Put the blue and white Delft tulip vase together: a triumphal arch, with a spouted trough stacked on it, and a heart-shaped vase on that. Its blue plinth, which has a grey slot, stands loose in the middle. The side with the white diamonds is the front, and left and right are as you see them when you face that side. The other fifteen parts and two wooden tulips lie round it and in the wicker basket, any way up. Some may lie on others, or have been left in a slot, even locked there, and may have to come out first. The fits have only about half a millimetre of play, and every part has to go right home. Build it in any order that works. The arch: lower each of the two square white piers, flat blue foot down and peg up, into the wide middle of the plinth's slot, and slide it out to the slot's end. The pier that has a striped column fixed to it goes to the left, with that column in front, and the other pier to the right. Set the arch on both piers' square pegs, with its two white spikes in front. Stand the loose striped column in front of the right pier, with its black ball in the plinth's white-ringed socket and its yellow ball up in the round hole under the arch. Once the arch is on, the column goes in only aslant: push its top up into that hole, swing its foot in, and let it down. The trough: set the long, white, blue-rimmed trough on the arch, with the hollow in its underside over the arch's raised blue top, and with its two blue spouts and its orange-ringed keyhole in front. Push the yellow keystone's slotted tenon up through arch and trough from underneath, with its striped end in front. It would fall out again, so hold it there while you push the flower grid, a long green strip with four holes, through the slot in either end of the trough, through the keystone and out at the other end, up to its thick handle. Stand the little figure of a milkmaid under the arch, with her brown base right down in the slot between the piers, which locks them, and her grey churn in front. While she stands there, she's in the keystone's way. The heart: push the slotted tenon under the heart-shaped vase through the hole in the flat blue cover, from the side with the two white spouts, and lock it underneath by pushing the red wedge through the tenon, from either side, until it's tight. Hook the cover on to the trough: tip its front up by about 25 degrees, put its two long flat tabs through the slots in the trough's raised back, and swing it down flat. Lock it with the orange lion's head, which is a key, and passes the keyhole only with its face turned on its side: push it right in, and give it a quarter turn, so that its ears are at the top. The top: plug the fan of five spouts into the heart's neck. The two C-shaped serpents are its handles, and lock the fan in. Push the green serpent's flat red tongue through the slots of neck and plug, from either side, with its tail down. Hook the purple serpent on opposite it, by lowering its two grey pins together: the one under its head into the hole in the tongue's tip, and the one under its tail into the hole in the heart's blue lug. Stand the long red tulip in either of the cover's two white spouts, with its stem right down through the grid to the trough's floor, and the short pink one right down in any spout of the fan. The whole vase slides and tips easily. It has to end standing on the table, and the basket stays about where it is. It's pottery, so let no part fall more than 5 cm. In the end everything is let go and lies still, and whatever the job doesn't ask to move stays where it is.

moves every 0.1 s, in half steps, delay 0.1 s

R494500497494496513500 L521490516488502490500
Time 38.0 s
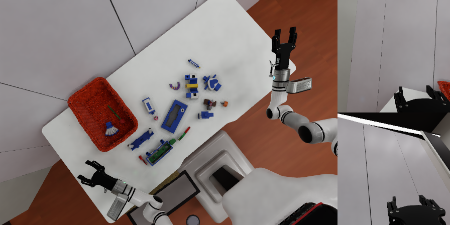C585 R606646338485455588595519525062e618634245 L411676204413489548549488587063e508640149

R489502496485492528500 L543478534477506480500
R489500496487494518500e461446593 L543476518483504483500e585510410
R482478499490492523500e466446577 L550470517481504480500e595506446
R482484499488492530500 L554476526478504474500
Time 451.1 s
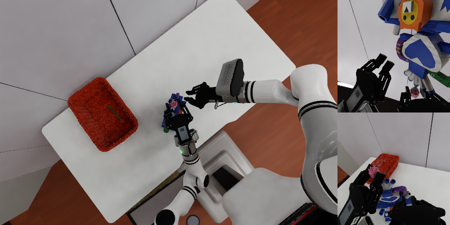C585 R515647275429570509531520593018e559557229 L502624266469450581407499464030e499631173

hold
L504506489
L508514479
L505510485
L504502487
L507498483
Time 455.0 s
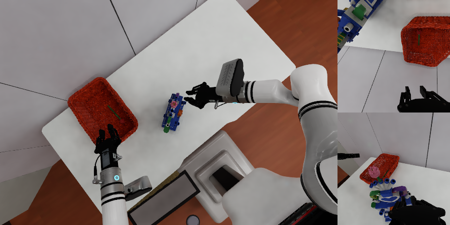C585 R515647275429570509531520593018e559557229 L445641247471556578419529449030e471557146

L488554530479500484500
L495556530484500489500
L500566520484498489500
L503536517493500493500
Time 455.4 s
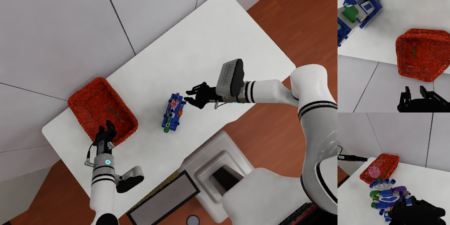C585 R515647275429570509531520593018e559557229 L442654250475569568424529442030e471557158

L503538517493502493500
L492562509487498492500
L496574509485496491500
L506544513493500495500
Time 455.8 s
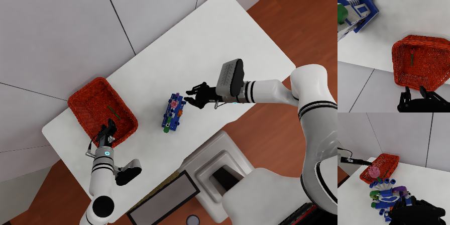C585 R515647275429570509531520593018e559557229 L440663251477574563426529439030e471561165

L504544513491500494500
L494562509487498492500
L499566514488500490500
L503548509491500492500
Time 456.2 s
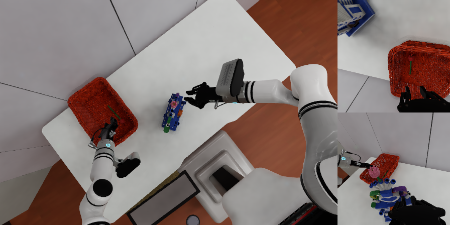C585 R515647275429570509531520593018e559557229 L438675254481581556429528436030e472569174

L501542504493498495500
L501540506493498495500
L501538504493500495500
L501530504495500495500
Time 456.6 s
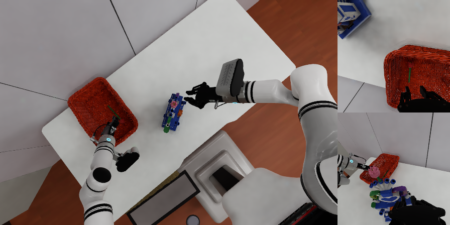C585 R515647275429570509531520593018e559557229 L438682255482584552430527434030e474575179

L502524502494498497500
L504520503
L505516507498500498500
L501514504497500495500
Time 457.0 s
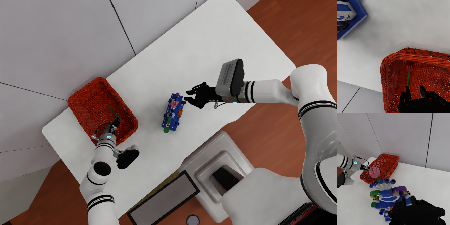C585 R515647275429570509531520593018e559557229 L437686255483585549431525432030e475580182

L502516500
L502516502
L504512501
L504506501
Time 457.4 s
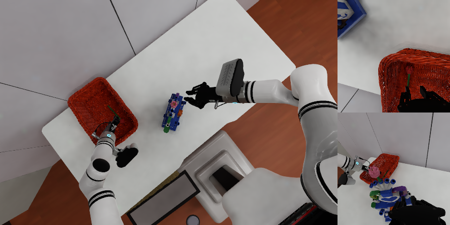C585 R515647275429570509531520593018e559557229 L437689255484586548432525432030e476583183

L504502501
L504500503
L504500503
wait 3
L522512490
L538522480
L536522478
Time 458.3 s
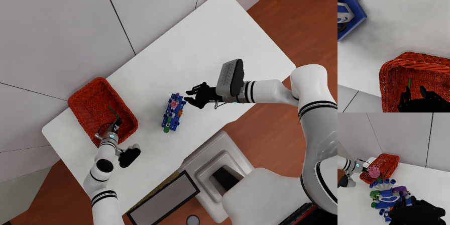C585 R515647275429570509531520593018e559557229 L440692254485586548432526432030e476584183

L511518496
L497520508
L498524510
L503524507
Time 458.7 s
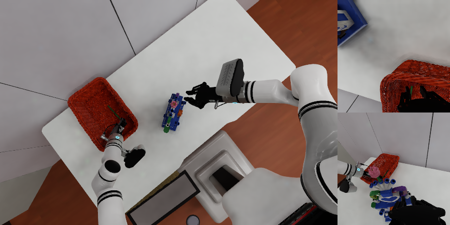C585 R515647275429570509531520593018e559557229 L442695254484586548432526432030e476585183

L501516504
L499512504
L499512504
L499516504
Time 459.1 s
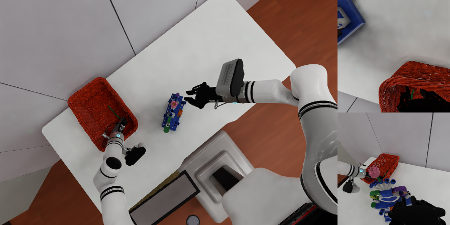C585 R515647275429570509531520593018e559557229 L442698255485586548432526432030e477589184

L499516506
L499512504
L502506500
hold
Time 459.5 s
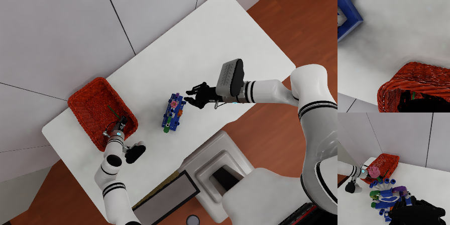C585 R515647275429570509531520593018e559557229 L442700256485586548432526432030e478593184

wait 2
L500502498500500500493
L500500498500498500493
L500500498500498500486
L498498500500500500486
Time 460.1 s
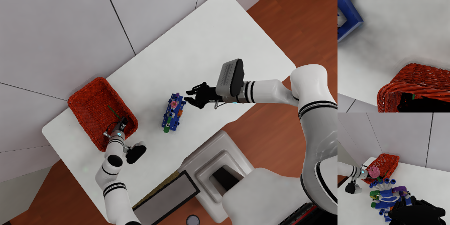C585 R515647275429570509531520593018e559557229 L442701256485586548432526431022e478593184

L498498502500500500488
L498498502500500500488
L498498502500500500493
L500500502500500500493
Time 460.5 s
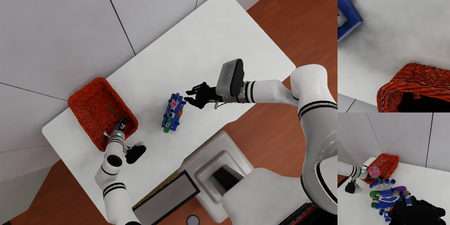C585 R515647275429570509531520593018e559557229 L442701256485586548432526431019e478592184

L500482500500500500493
L500462500
L493436505
L491422504
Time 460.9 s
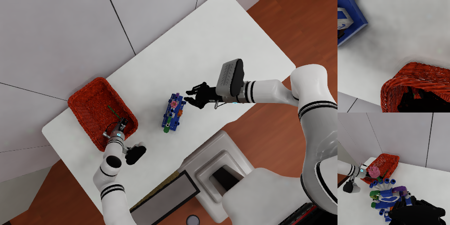C585 R515647275429570509531520593018e559557229 L443695255486587547433526431019e477585184

L493416505
L491416506
L493446507
L495478503
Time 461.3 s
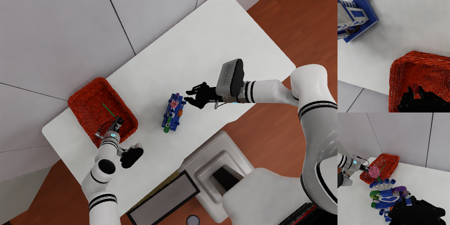C585 R515647275429570509531520593018e559557229 L442682256485587548433526431019e476574184

hold
hold
L498498502
L498498502
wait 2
L511484496508492489490
L524472492514484478490
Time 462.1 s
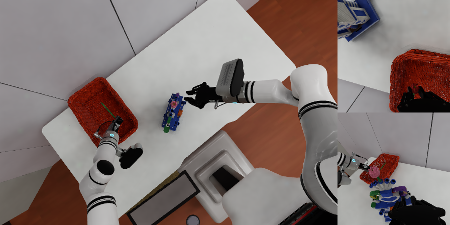C585 R515647275429570509531520593018e559557229 L444680256487586550434530431019e475572181

L523470484515480472490
L522470482515480472490
L522470480515478472490
L522470480515478472490
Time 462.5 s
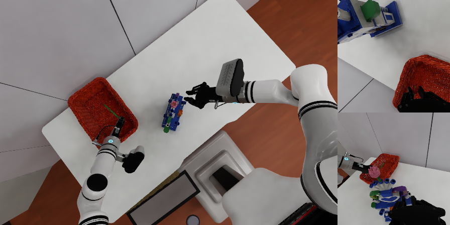C585 R515647275429570509531520593018e559557229 L450674255496582557450548428019e472569173

L524470480514480470490
L522472480514480470490
L524472480512482470490
L524474478510482469490
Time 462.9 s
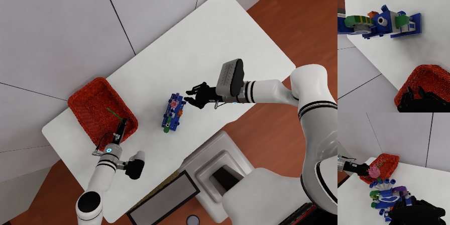C585 R515647275429570509531520593018e559557229 L457666252506575566474565429019e468568161

L526470482510482467490
L528470483510484467490
L526472480510484467490
L526472480510484467490
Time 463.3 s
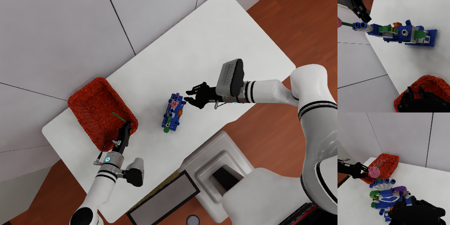C585 R515647275429570509531520593018e559557229 L463659250514566573499574433019e467569152

L526472480508486465490
L526472482506486465490
L527472485506486467490
L529470485506488465490
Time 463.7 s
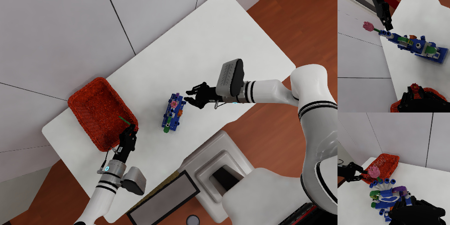C585 R515647275429570509531520593018e559557229 L468654247522559578521575438019e467569146

L528470483506490465490
L527470485506490465490
L529470485504490464490
L529470485502492464490
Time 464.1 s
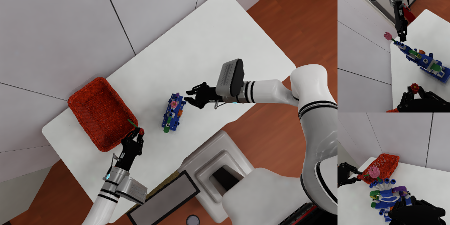C585 R515647275429570509531520593018e559557229 L475647244530548582545569443019e467570141

L527468487504494464490
L527468487504494464490
L527468487503494462490
L531468487503496462490
